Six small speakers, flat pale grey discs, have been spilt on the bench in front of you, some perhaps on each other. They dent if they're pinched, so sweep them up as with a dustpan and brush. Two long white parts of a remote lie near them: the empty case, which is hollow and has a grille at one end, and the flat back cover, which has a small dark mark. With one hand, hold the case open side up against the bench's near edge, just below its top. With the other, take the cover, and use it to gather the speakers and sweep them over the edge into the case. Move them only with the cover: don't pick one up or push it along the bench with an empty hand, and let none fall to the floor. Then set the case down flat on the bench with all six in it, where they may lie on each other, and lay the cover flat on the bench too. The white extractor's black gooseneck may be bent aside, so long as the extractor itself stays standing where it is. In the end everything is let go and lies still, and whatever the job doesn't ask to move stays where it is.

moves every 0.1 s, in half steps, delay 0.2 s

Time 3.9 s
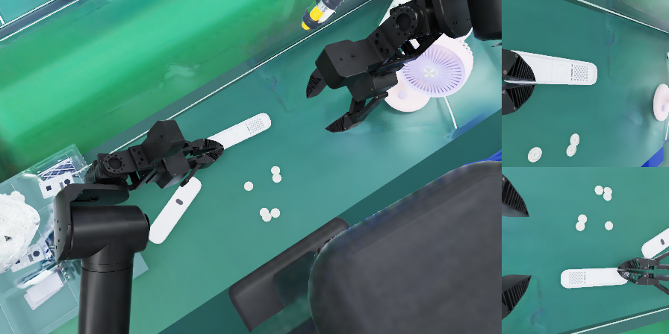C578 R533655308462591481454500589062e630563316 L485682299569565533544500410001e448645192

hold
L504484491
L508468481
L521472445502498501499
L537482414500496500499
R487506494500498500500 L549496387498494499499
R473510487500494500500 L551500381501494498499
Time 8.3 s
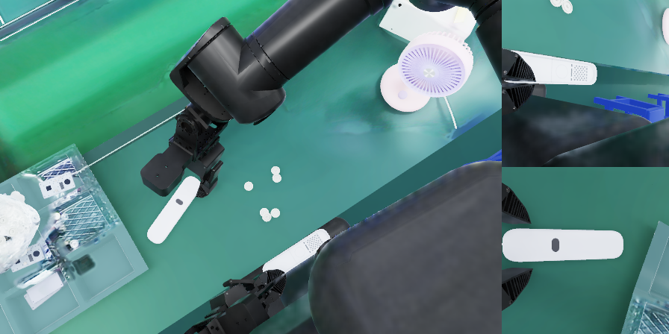C578 R470683280477591465417500556048e552581323 L516684235565564540553500415001e467612131

R500500500500500500486
R500500500500500500495
hold
hold
hold
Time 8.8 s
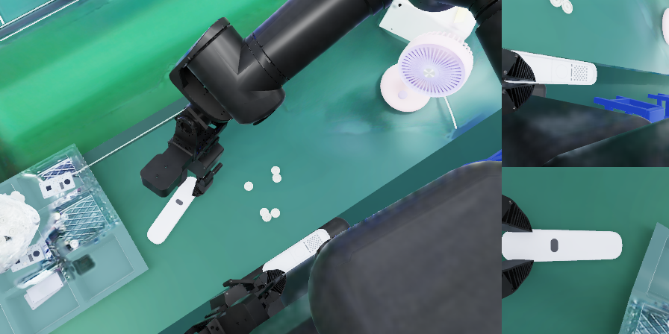C578 R470682279477591465417500555030e553581324 L516684235565564540553500415001e467612131

R508488505500504500500
R516474508
R545476522500514500500
R569484533502524501500
R593494541500530500500e604500534
R598496540500530500500e612504530
R600500541498530499500
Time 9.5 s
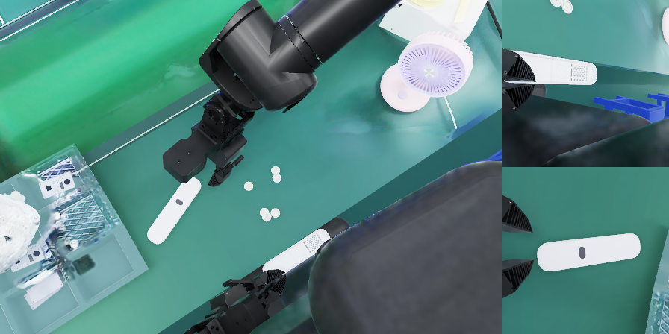C578 R481679286472591469426500567029e565578328 L516684235565564540553500415001e467612131

R600500536498530499500
R600500541500530500500
R594498539500528500500
R570498528498522499500
R546498518500514500500
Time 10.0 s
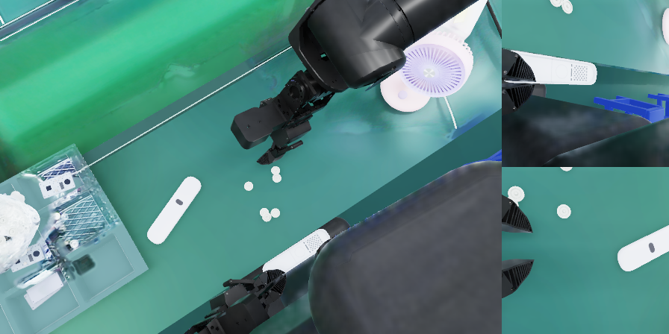C578 R507680297465591479447500585029e593579332 L516684235565564540553500415001e467612131

R519496508499506502500
R504498500
R497496501
hold
hold
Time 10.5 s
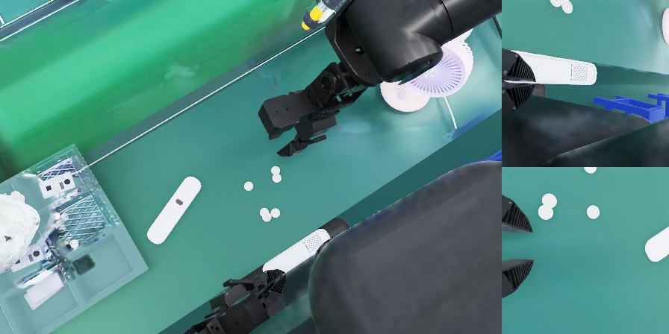C578 R516680301463591481455501589029e605579330 L516684235565564540553500415001e467612131

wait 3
R481498492500494500533
R465498484500490500533
R429496470502478501524
R403496459500468500509
R383492453499462502500
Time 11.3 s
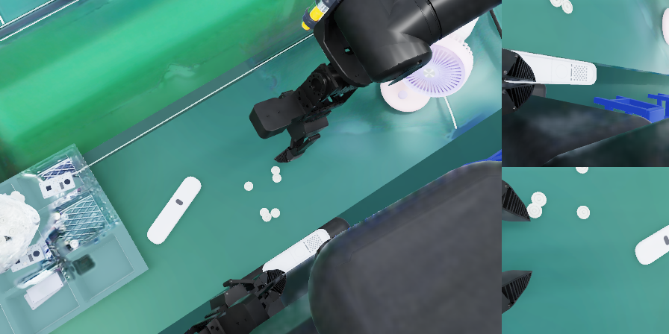C578 R510679298465591479450500586056e598578331 L516684235565564540553500415001e467612131

R379494455501462503500
R383494456501464503500
R388494456500466500500
R417496470500476500500
R444498483501486503500
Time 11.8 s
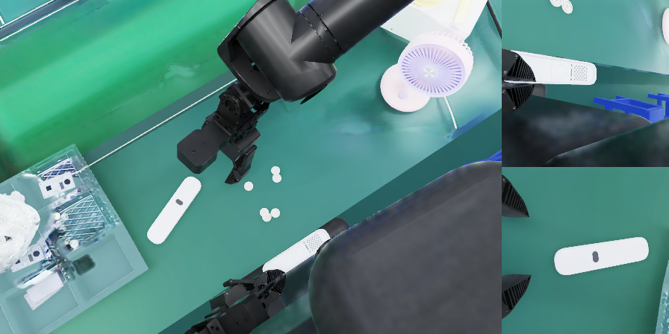C578 R482677286473591468423500564061e567578329 L516684235565564540553500415001e467612131

R477502495
R493502496
hold
hold
R495506492498500499486
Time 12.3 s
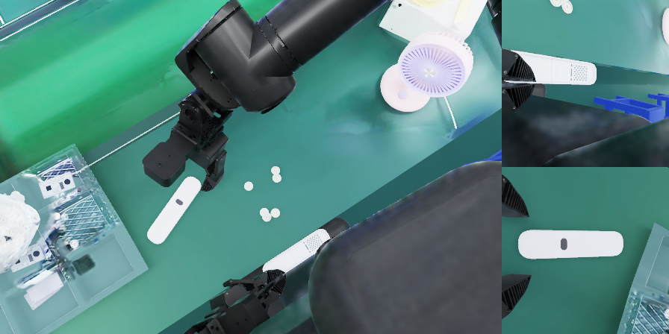C578 R472677283476591466417499556061e556579325 L516684235565564540553500415001e467612131

R492512483498498499486
R490520479500498500489
R490526482
R497524491
R499520497e502532501
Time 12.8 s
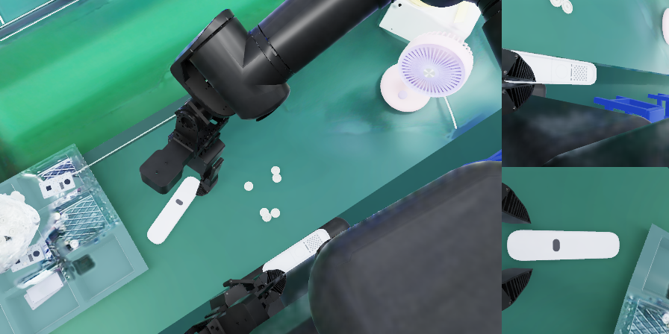C578 R470679280476591465417499556048e554581324 L516684235565564540553500415001e467612131

R499514502e506530502
R499508497
hold
hold
hold
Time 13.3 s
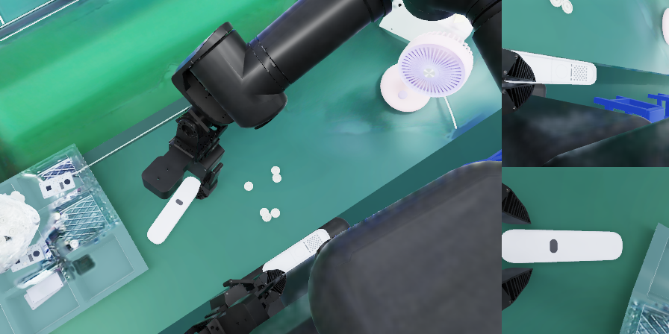C578 R470683279476591465417499555048e554586324 L516684235565564540553500415001e467612131

hold
R500502500
R500504500
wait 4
R500500500500500500481
R500500500500500500481
R500500500500500500486
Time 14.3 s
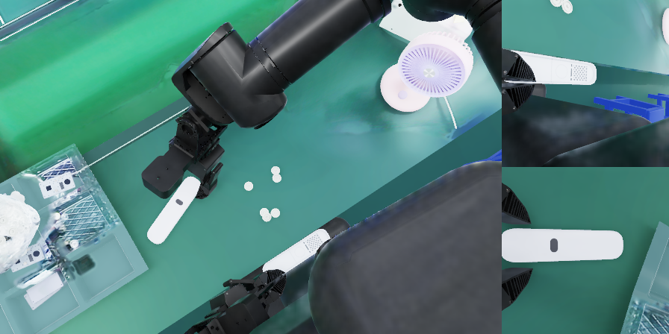C578 R470684279476591465417499556045e554586324 L516684235565564540553500415001e467612131

R500500500500500500493
R500500500500500500493
R500500500500500500493
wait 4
R508486503500502500490
R515474507500504500490
R544476524500514500504
R572484537500524500500
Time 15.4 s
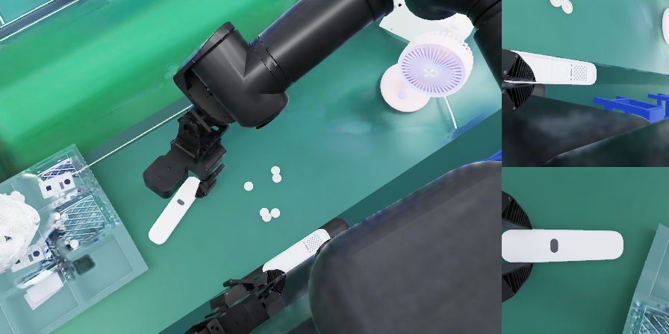C578 R471682279476591465417500557035e556585325 L516684235565564540553500415001e467612131

R593494544501528498490
R597496541500528500490
R600500544500530500504
R603502543501530498500
R600500541500530500490
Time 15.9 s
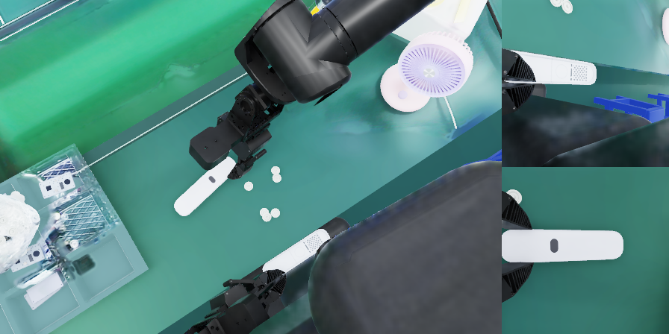C578 R491680290468591472433499575035e577583331 L516684235565564540553500415001e467612131

R597498541500530500490
R573500531498522499504
R546500518500512500500
R519498508500506500490
R506498502
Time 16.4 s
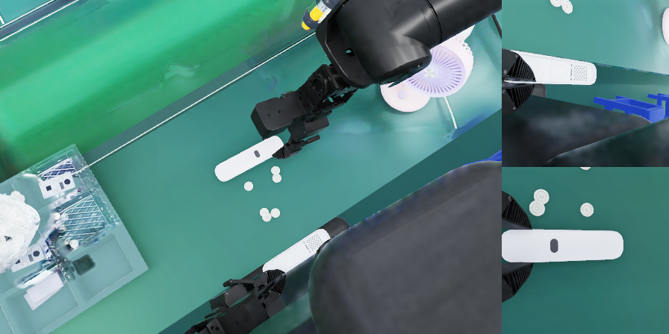C578 R514681300463591481453500588035e603583330 L516684235565564540553500415001e467612131

R500498500502500501504
hold
R500498500500500500490
hold
R500498500500500500504
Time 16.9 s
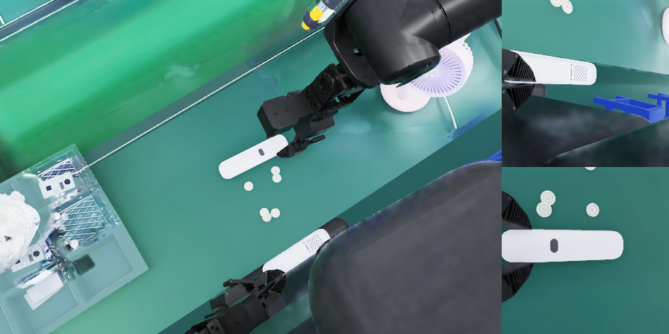C578 R515681301463591482455500589035e606583330 L516684235565564540553500415001e467612131

R494500494
R489500491500500500490
R492510490
R499522494500500500504
R504520491
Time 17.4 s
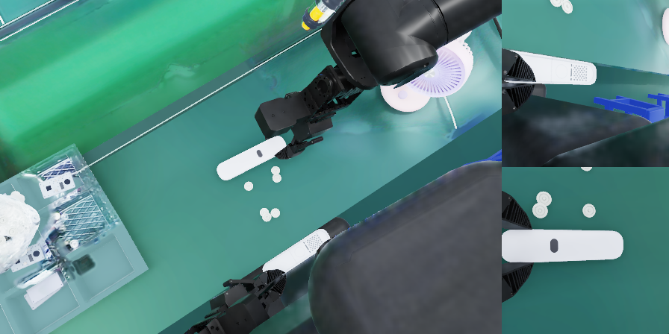C578 R514681300463591482455500589035e605583330 L516684235565564540553500415001e467612131

R508512484498500499490
R515504469
R522502455500500500504
R531502441
R535502432498498499490
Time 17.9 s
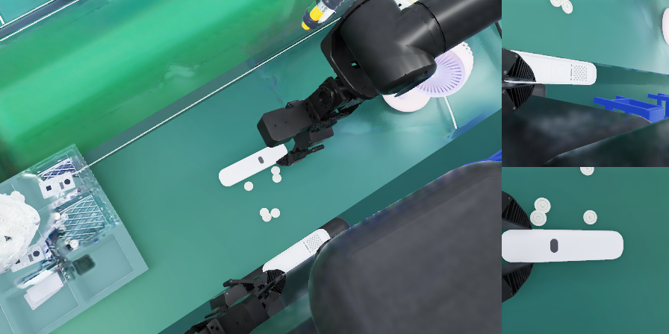C578 R516683296463591482455499589035e605585330 L516684235565564540553500415001e467612131

R537502428
R535502427498500499504
R534502429498498499500
R536502430498494499490
R526500448498490499490
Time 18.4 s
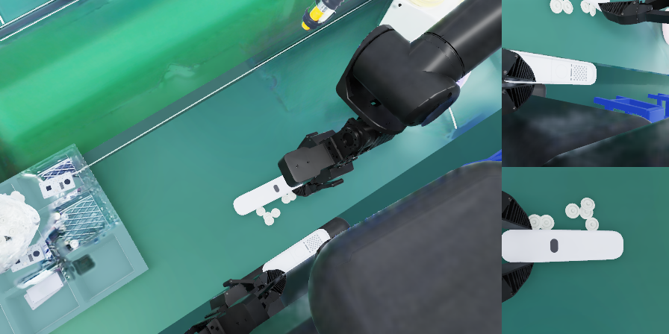C578 R524683280463591483456499590035e606588330 L516684235565564540553500415001e467612131

R517500463498488499504
R506500483497494501500
R504502491498498499490
hold
R501502498500498500504
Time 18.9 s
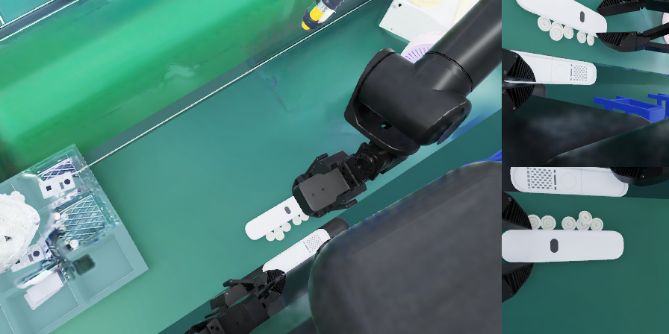C578 R528683271464591480450499587035e605590330 L516684235565564540553500415001e467612131

hold
R501500498500500500490
hold
R501500498500500500504
hold
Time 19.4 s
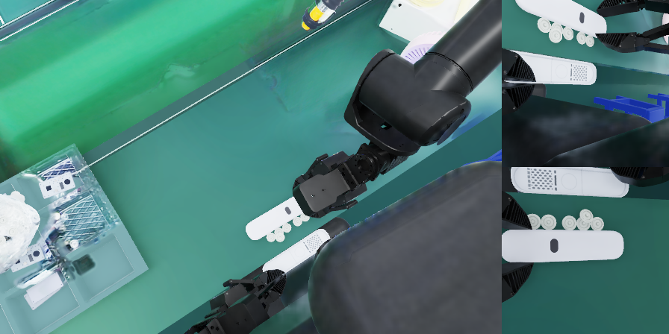C578 R528684271464591480450499587035e605590330 L516684235565564540553500415001e467612131

R502500497500500500490 L501502498
R503500495
R507500485500498500504
R511500479500496500500
R520500465498496499490
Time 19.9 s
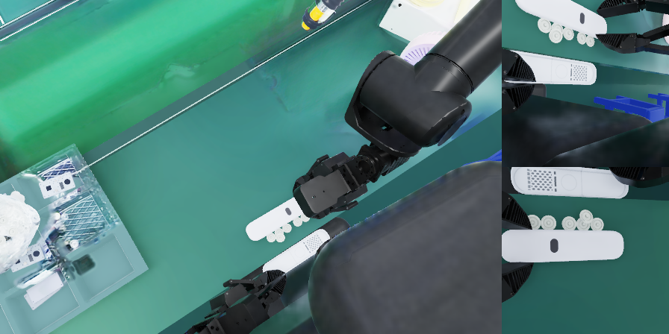C578 R528684271464591480450499587035e605591330 L516684235565564540553500415001e467612131

R527500458
R530500453498498499504
R530500450
R519496467498498499490
R510492485
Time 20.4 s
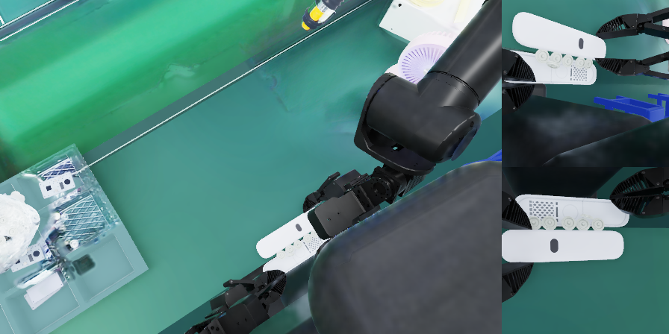C578 R534684262464591480449499586035e604593329 L516684235565564540553500415001e467612131

R497480505502500501504
R491470513
R474468540501500503490
R463472562
R463480564503502502504
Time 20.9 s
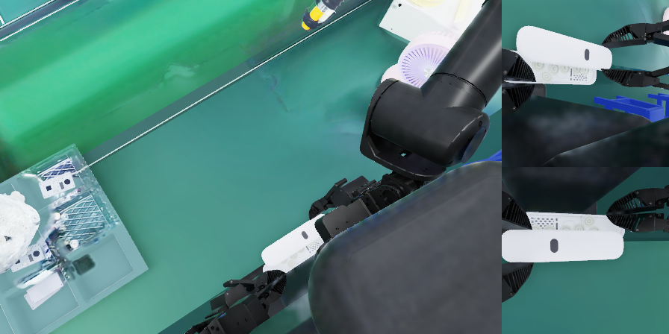C578 R535679260466591477447501585035e603592330 L516684235565564540553500415001e467612131

R472486546
R485494526502502501490
R491498513 Le510504499
R498498503502500501504 Le510504499
hold
